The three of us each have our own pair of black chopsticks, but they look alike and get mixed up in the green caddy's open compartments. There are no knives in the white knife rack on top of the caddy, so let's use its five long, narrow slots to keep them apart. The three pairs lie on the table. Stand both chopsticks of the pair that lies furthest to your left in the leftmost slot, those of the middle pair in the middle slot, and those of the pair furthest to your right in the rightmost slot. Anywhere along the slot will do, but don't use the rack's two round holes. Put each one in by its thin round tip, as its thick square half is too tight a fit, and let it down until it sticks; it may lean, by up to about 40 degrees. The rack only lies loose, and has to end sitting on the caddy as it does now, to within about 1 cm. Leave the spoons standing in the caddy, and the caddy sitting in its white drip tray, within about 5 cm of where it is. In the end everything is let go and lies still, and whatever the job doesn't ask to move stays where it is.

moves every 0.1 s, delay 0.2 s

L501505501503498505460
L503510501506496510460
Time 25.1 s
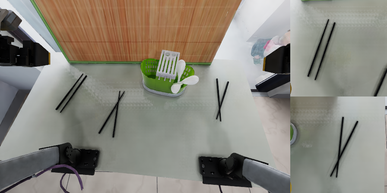C566 R592565301500589546600502495093 L415565312504589546600499495093

L513522496509497512460
L522525492513498511480
L529535488514501508489
L533541489514502505500
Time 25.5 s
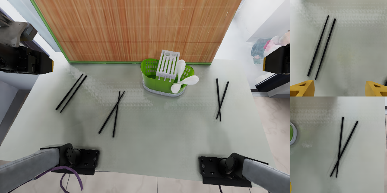C566 R592565301500589546600502495093 L421575309497589546599508492037

L535548488512504501500
L536549488511505497500
L538549486510507493500
L540549484509509490500
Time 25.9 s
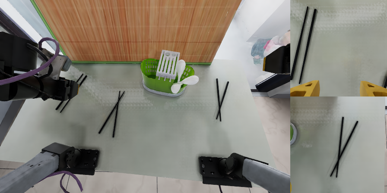C566 R592565301500589546600502495093 L434595300499587550597512480036

L543547479505511486500
L546546474500513482500
L541540476498511482500
L536536477497510483500
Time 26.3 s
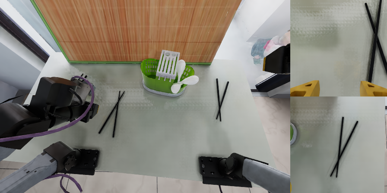C566 R592565301500589546600502495093 L445615290512586549594506466036

L526529486499506486500
L519524493500504489500
L509517500502501495500
L502512503503500499500
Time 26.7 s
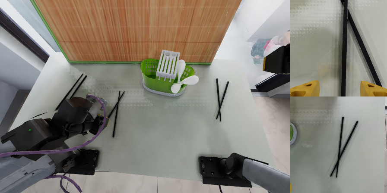C566 R592565301500589546600502495093 L451628283524587543591496458036

L501504504504500500500
L501500504503500499500
L502498504503500499500
L501499504
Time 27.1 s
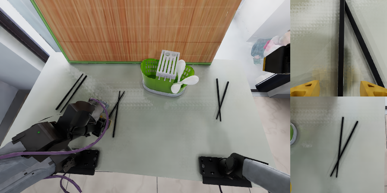C566 R592565301500589546600502495093 L452631283525587543590496457036

L501499503
L501499503
L501499503
L500499503
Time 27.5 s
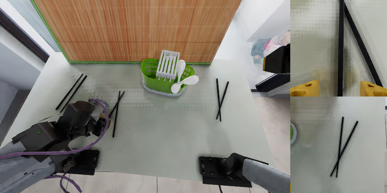C566 R592565301500589546600502495093 L452631283525586544590495457036

L500499502
L500499502
L501499502
L500500502
L500500502
L500499502
L500499502
L500500502
L500500502
L500500502
L500500502
L500500502
L500499502
L500499502
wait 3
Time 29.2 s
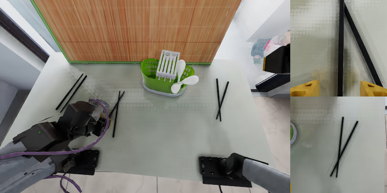C566 R592565301500589546600502495093 L452631283526586545590495457036

L500501500500500501500
L500503499499501502500
L500504498498501502500
L501505497498502503500
L501505496498502503500
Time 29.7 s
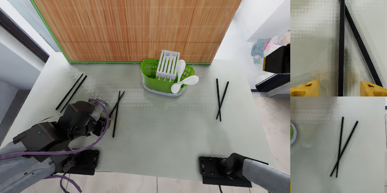C566 R592565301500589546600502495093 L452631283525586545590496457036

L501505496498502503500
L500506496497501503500
L498507496496501503500
L498508496496501503500
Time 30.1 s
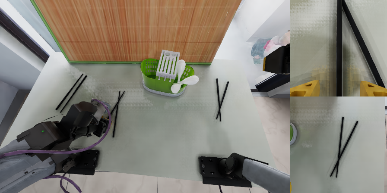C566 R592565301500589546600502495093 L452633282523588542590498455036

L498508496496500503500
L498508496496501503500
L497509495495500504500
L496509495495500504500
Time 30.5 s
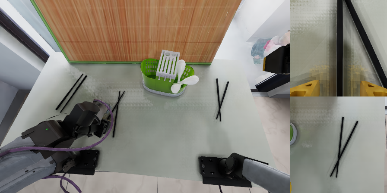C566 R592565301500589546600502495093 L452636281520590538590499455036

L496509494495500504500
L496508494495500504500
L500500500500500500500
hold
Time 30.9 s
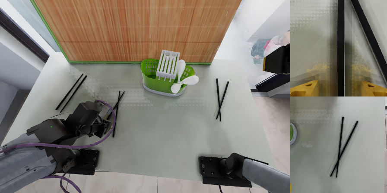C566 R592565301500589546600502495093 L451637281518591536590500455036

hold
L499502498
R501506500496503502460 L498504497498500502465
R502513501492507505460 L497506496497500503465
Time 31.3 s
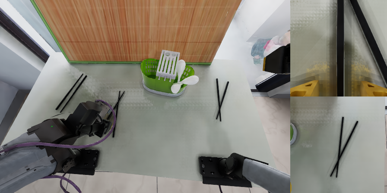C566 R592565301500589546600502495093 L451637281518591536590500455036

R506525505486511507460 L497506496497500503486
R508534508481514508480 L497504497498500502500
R513547512476517507489 L497504496498500502500
R518555514474519506500 L497504496498500502500
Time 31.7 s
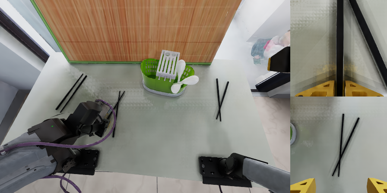C566 R593571304498593537599506489036 L452637281519591537590500455006

R520560519476520505500 L498502497
R522562524480520503500 L498500498500500500496
R521563525483519501500 L497492496498500501496
R521565525485518500500 L495484493496500503496
